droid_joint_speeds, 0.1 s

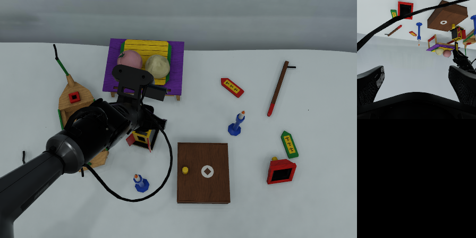R joints 5 1 -28 9 62 -10, 105 -255 302, 80 29 -53, -35 94 -1, 100. L joints -27 113 -72 15 27 -25, 422 117 147, 46 -11 -88, 23 97 0, 27. Camera 163 18 791, 36 2 -93, 6 -100 0

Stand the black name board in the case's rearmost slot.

[0.00, 0.00, 0.00, 0.00, 0.00, 0.00, 0.00, -0.02, 0.05, 0.01, 0.07, 0.00, -0.06, 1.00]
